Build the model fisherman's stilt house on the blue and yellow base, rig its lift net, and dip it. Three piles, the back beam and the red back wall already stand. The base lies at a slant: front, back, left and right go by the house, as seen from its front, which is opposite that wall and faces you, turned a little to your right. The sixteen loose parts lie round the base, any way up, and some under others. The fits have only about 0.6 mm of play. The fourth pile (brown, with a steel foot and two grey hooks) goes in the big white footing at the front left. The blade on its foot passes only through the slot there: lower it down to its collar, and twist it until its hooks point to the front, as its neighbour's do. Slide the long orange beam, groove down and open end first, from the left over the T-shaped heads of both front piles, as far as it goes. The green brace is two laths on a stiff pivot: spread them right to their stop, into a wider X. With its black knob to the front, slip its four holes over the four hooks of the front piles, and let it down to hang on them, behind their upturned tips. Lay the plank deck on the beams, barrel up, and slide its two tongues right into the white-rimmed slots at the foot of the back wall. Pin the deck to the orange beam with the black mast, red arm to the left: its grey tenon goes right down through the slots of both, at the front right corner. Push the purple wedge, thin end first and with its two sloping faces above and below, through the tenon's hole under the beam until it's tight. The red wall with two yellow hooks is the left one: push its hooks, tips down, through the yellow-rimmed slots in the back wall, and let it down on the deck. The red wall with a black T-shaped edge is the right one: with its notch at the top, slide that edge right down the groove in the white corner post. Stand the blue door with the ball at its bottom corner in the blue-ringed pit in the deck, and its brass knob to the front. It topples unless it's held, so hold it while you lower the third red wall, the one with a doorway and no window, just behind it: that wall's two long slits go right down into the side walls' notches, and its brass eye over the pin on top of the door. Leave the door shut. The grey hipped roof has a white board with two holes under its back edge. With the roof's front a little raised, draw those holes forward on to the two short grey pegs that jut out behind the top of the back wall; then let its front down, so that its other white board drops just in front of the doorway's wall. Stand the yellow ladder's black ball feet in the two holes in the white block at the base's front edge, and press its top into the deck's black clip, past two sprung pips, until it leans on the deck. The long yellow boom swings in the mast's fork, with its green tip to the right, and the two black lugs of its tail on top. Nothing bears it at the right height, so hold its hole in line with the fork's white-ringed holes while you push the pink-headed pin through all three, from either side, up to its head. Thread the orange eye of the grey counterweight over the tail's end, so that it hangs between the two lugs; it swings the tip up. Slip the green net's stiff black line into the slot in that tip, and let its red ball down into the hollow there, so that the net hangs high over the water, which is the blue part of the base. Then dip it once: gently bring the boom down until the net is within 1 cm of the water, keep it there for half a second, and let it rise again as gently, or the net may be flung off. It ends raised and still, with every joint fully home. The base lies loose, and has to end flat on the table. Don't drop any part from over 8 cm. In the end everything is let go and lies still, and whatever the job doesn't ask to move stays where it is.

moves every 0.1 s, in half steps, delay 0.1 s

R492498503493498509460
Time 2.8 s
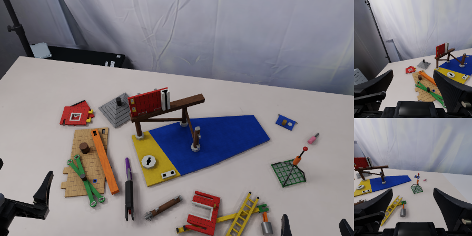C552 R566634291512520597599494489100 L421630317513509599597521485100

R487496504487496520460
R479492510481496532460
R476488512476496538473
R472488517472496539485
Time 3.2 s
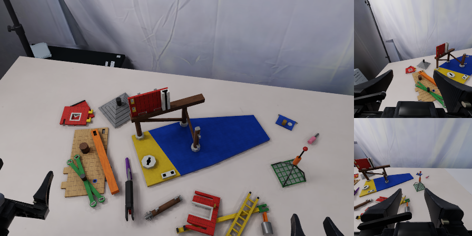C552 R565634292509529595599504490049 L421630317513509599597521485100

R470490517472496539495
R471492521470496537500
R469494523470498537500
R468494526468498538500
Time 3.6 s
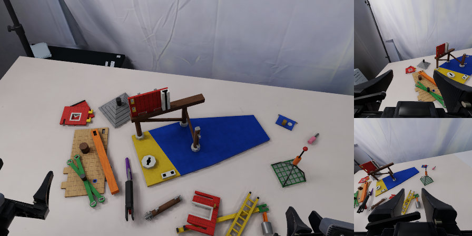C552 R560633294500544590596524488040 L421630317513509599597521485100

R464494526466498538500
R460496529465498534500
R457498532465498534500
R457504534463502531500
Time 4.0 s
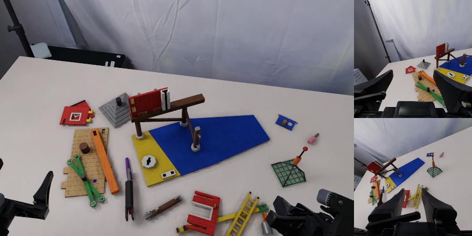C552 R554632299489560579589541482040 L421630317513509599597521485100

R455506534462504529500
R449510533462506527500
R449514535460506525500
R447520535459508521500
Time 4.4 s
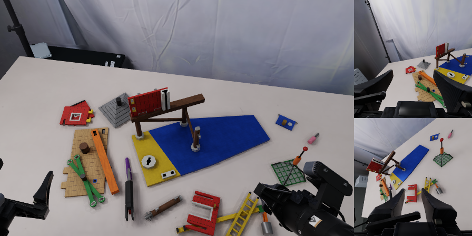C552 R547633303480571568581551472040 L421630317513509599597521485100

R443522534457508519500
R438528533456510517500
R436532531456510515500
R432540530455510511500
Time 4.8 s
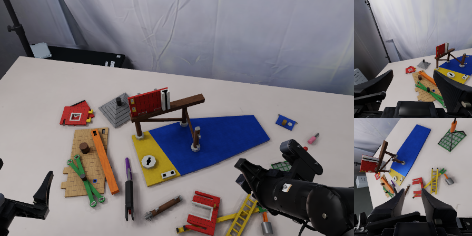C552 R536638310472584547572551453040 L421630317513509599597521485100

R427540526455510511500
R448530517469508507500
R449534512470508505500
R441538512468510503500
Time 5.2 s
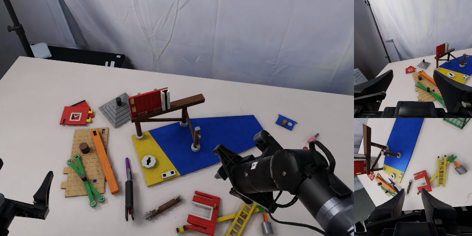C552 R527644314470591530566542439040 L421630317513509599597521485100

R445536511470508503500
R442540508470510503500
R438546504468510501500
R440544502470510501500
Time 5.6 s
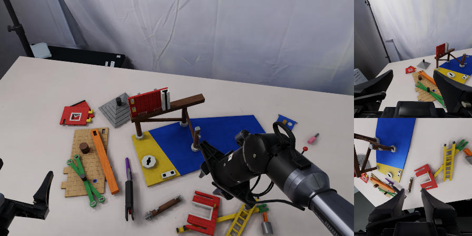C552 R519649316470594519563534430040 L421630317513509599597521485100

R437548498467510499500
R434552495467510497500
R436554494469510497500
R437558488469512495500
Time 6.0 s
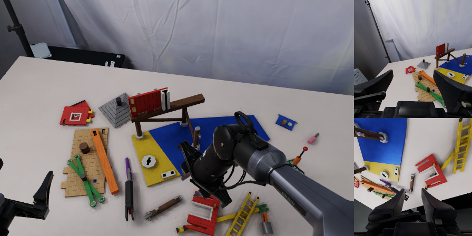C552 R508658317471596503558520421040 L421630317513509599597521485100

R443556485473512494500
R449550486475510494500
R457542487479508495500
R470528489485504496500
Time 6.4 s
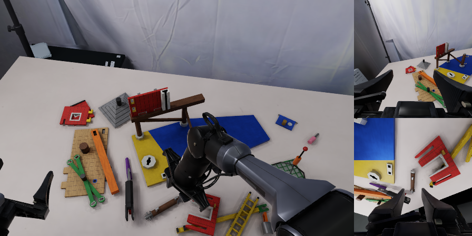C552 R500666316474596493553508416040 L421630317513509599597521485100

R478524489489502498500
R484524490491502497500
R486524490494502499500
R487524492
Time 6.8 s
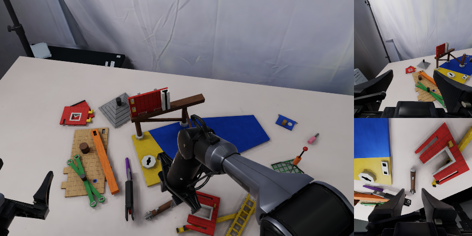C552 R496671315475596488552502414040 L421630317513509599597521485100

R487520494496502501500
R489522494
R489522494
R489522494496500499500
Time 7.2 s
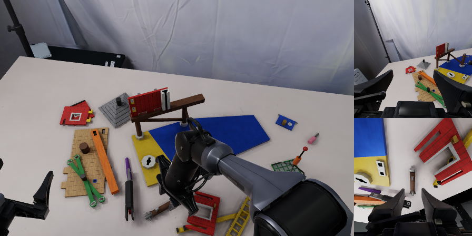C552 R495673314475596486551501414040 L421630317513509599597521485100

R493516493
R495512495
R493504497
R494504499
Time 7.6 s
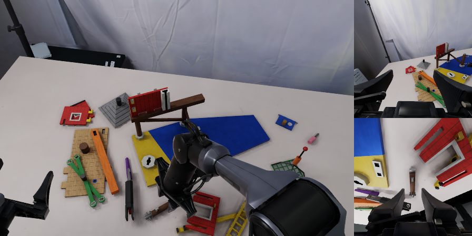C552 R494676314476596485551500414040 L421630317513509599597521485100

R496504499
R496504499
R496502499
R496502499
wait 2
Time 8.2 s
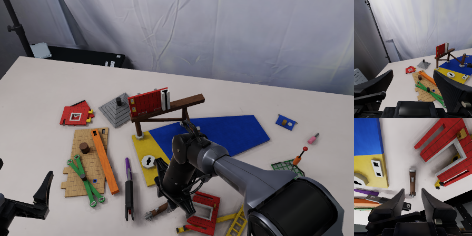C552 R494676313476596485551499414040 L421630317513509599597521485100

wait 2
R498512498
R493522497502500500500
R493526495502498500500
R497522494
R501520492
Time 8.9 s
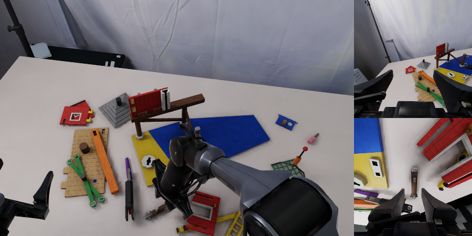C552 R492678314475596486551501414040 L421630317513509599597521485100

R503522491
R502524489
R502524489
R500522490
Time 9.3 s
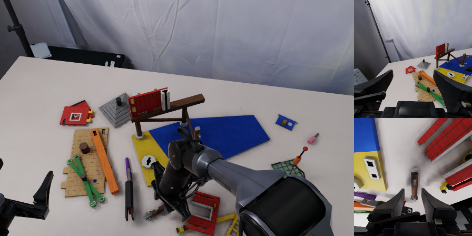C552 R491681313475596486551501414040 L421630317513509599597521485100

R503518491
R505514491
R507508491
R507506491
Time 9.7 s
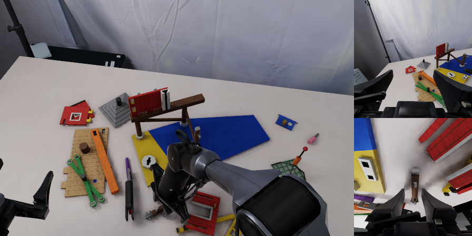C552 R491683313475596486551501414040 L421630317513509599597521485100

R507506491
R507506491
R505504493
hold
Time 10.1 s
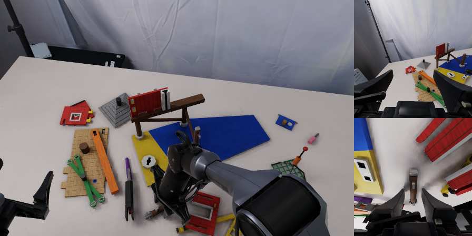C552 R491684312476596485551500414040 L421630317513509599597521485100

hold
hold
hold
R500500500502500500461
R500500500502500500461
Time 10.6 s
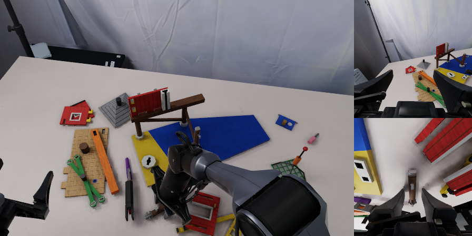C552 R492684312476596485551499414033 L421630317513509599597521485100

R500498502502500502476
R500498502500500500487
R500498500500500500487
R500498500500500500487
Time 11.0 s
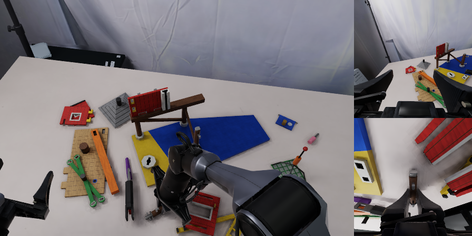C552 R492684312476596486551500414014 L421630317513509599597521485100

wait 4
R500468502
R503438506
R506424521512498502490
R508422537525496502490
R515430556536494500490
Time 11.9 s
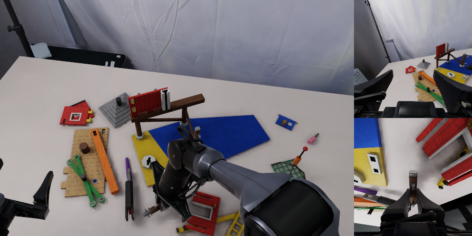C552 R491676313475596488552503415015 L421630317513509599597521485100

R519436568545492501490
R521438578549490500490
R521438580551490502490
R525438575551486500490
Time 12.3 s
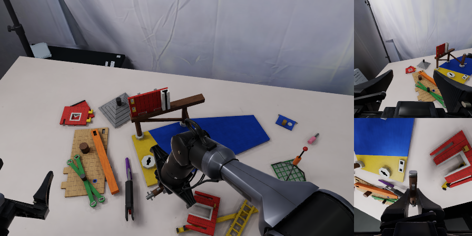C552 R493666322474596509556522420015 L421630317513509599597521485100

R524438573550486498490
R522436571550484496490
R520434572550484496490
R519432568550484496490
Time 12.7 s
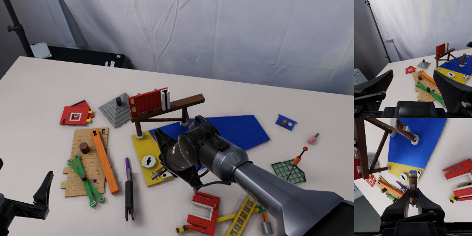C552 R495658332473592528561539431015 L421630317513509599597521485100

R519428566552482493490
R517426564552482493490
R514426562551482491490
R512424559549480492490
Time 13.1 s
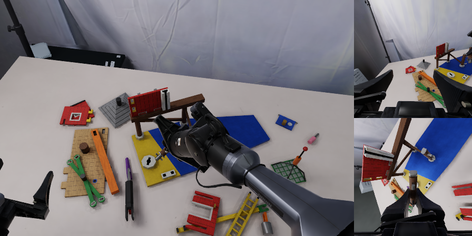C552 R497646342471581551568555451015 L421630317513509599597521485100

R511424555549480490490
R509422551549478490490
R506422548551478490490
R503424542551478488490
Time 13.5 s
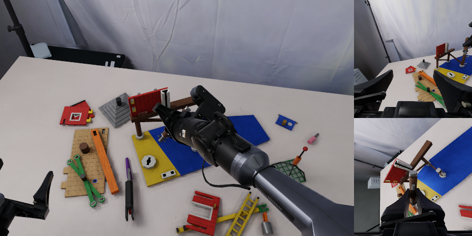C552 R498636350467568566575561474015 L421630317513509599597521485100

R503424540550476486490
R498426535548476486490
R495426533548476486490
R492432528546474484490
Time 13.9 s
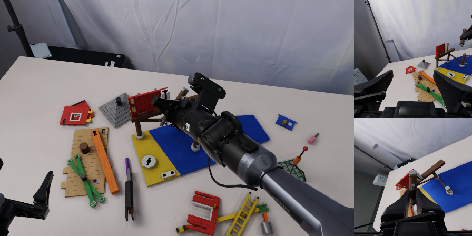C552 R497627355463555575580560495015 L421630317513509599597521485100

R490436524546474482490
R487442520546472482490
R485444517544470483490
R480450513542468483490
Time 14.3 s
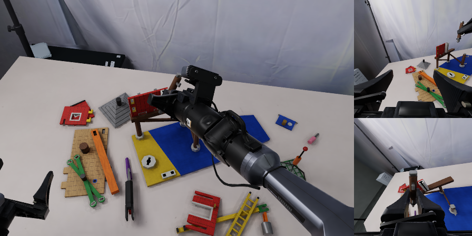C552 R495619359457540581584551520015 L421630317513509599597521485100

R477460510539468481490
R473470507539468481490
R471478507539468481490
R468488503537466480490
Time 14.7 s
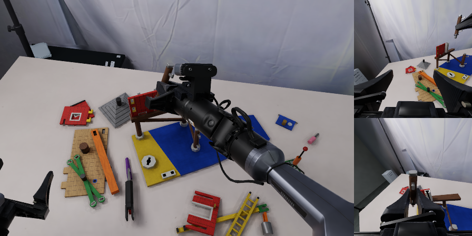C552 R491612360444526579582535546015 L421630317513509599597521485100

R468498501535464478490
R467510497533462478490
R467514495533462480490
R466526491531460481490
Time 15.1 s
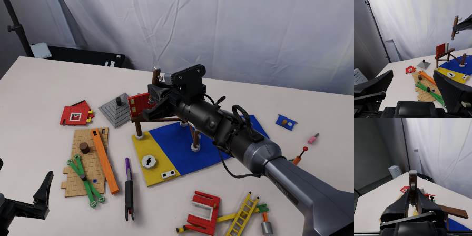C552 R485613359432521570573517566015 L421630317513509599597521485100

R468536489527458481490
R471552485523456482490
R473566482522456484490
R484546488514470489490
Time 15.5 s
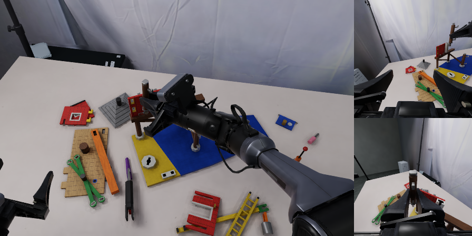C552 R480622356419521555556502583015 L421630317513509599597521485100

R488548488511472492490
R492554487509470494490
R493562485507468495490
R497572484503470495490
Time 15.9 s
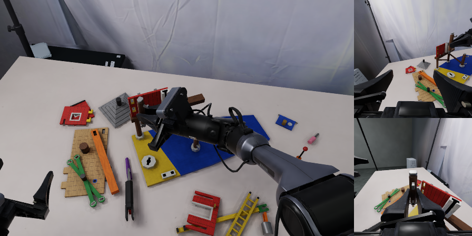C552 R477632353412523541541496591015 L421630317513509599597521485100

R499574482501472496490
R501576482500472498490
R502554488502480500490
R507552491500482502490
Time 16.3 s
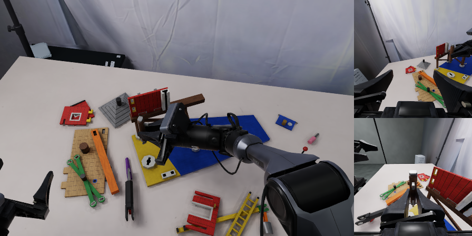C552 R476644349408526528528497596015 L421630317513509599597521485100

R507550493498486502490
R509552494498488502490
R508546497498490500490
R508536501500494500490
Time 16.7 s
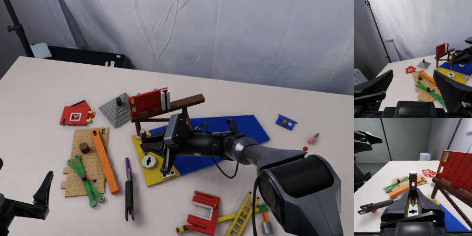C552 R477654346406526520520500598015 L421630317513509599597521485100

R509528505
R507522507
R508518509502500502490
R508514509
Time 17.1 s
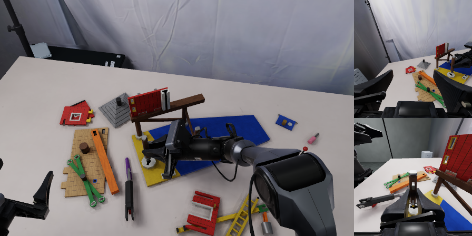C552 R477661345405528517518501598015 L421630317513509599597521485100

R508510509
R504502510
R499496508
R497490507
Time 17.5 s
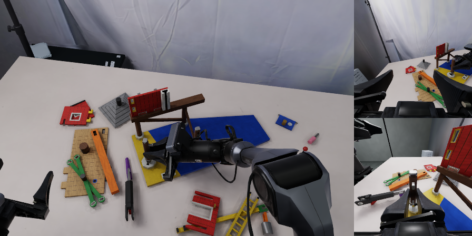C552 R478663345406529516517501598015 L421630317513509599597521485100

R495490507503500506490
R495488505503498506490
R495488505503498506490
R495490505503498506490
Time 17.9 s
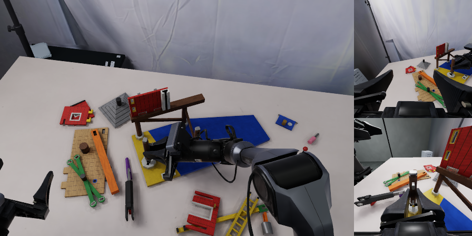C552 R478663345405528517518501598015 L421630317513509599597521485100

R497492505
R497494505
R497494505
R497494505
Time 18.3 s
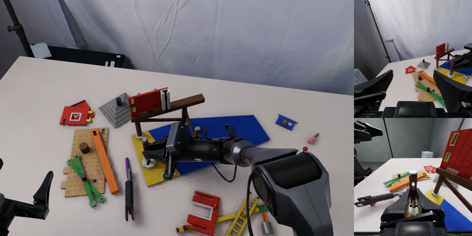C552 R477662345405527516517501599015 L421630317513509599597521485100

R498496502
hold
hold
hold
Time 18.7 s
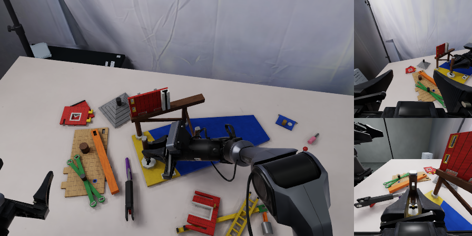C552 R477661346405526516517500599015 L421630317513509599597521485100

hold
R505506503
R509514505500502498490
R511518506
R513518506
R513514506
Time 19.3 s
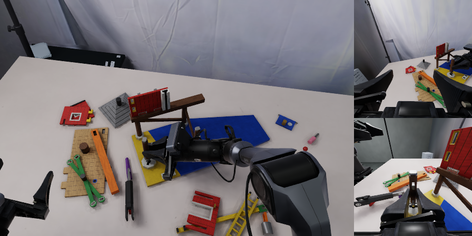C552 R477663346405526516517500599015 L421630317513509599597521485100

R509508507
R505502503
R500498500
R498496498
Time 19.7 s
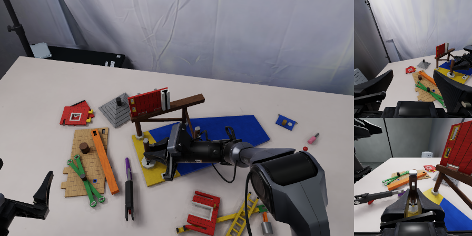C552 R478665346405526516517500599015 L421630317513509599597521485100

R498496498500500500490
R498504498
R500510498
R500514498
